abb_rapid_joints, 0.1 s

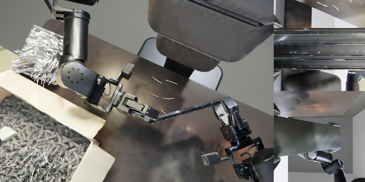R joints 15 -28 17 -103 98 -66 -32, 189 2 159, -1 100 1, 0 -1 100, 76. L joints -2 58 -47 -111 48 68 -83, 52 163 164, -69 -73 0, 0 0 100, 76. Camera 305 -7 849, -24 -11 -96, -44 90 0
T_ROB_R: MoveAbsJ [15.0,-27.8,17.5,-102.8,97.8,-66.1,-31.6], vmax, fine, tool0;
T_ROB_R: g_MoveTo 76.1;
T_ROB_L: MoveAbsJ [-2.1,58.4,-47.3,-111.4,47.5,67.8,-82.9], vmax, fine, tool0;
T_ROB_L: g_MoveTo 75.9;

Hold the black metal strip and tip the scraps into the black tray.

T_ROB_R: MoveAbsJ [14.9,-27.8,17.5,-102.7,97.4,-66.3,-31.2], vmax, fine, tool0;
T_ROB_R: g_MoveTo 34.5;
T_ROB_L: MoveAbsJ [-2.1,58.4,-47.2,-111.4,47.6,67.8,-83.0], vmax, fine, tool0;
T_ROB_L: g_MoveTo 35.4;
